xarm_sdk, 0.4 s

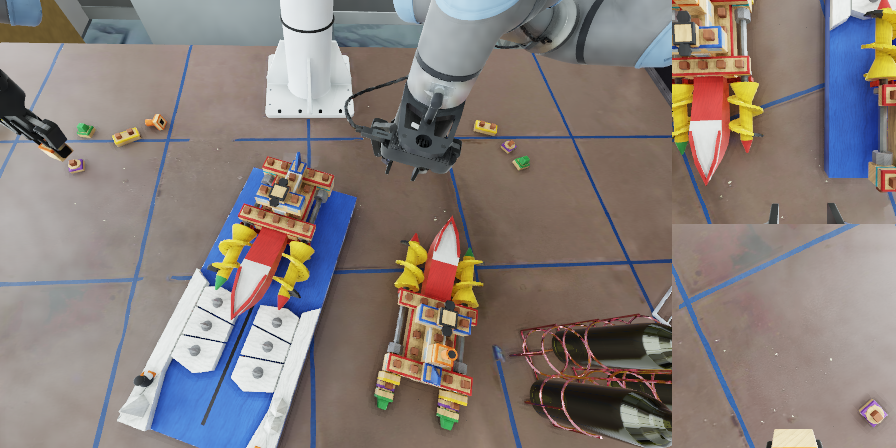R 375 -502 190, 1 0 -100, -42 -91 0, 32. L 493 162 264, 0 0 -100, -35 -94 0, 43. Camera 795 8 705, -42 7 -91, 6 100 5
right.set_servo_cartesian([375.2, -501.8, 189.8, -179.7, -0.3, -24.7])
right.set_gripper_position(309)
left.set_servo_cartesian([492.9, 161.6, 263.8, 179.8, 0.1, -20.3])
left.set_gripper_position(418)

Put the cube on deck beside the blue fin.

right.set_servo_cartesian([360.0, -332.7, 241.0, -179.8, -0.3, -23.4])
right.set_gripper_position(0)
left.set_gripper_position(423)
